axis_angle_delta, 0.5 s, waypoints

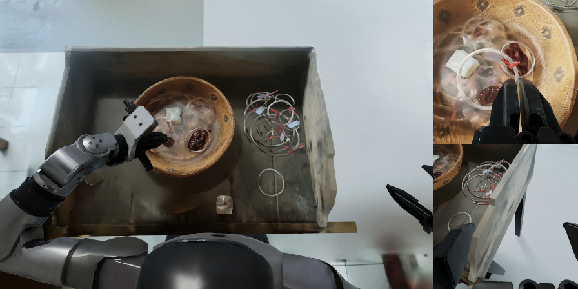R 170 -347 229, 72 41 -56, 46 -88 -6, 81. L 263 132 129, 44 -58 -69, -78 -63 3, 3. Camera 74 -1 665, 32 2 -95, 5 -100 0

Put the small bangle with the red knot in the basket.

left position: 8.5 -6.8 -2.2; rotation: 0.75 0.65 -0.10 13.5; gripper: 0.0
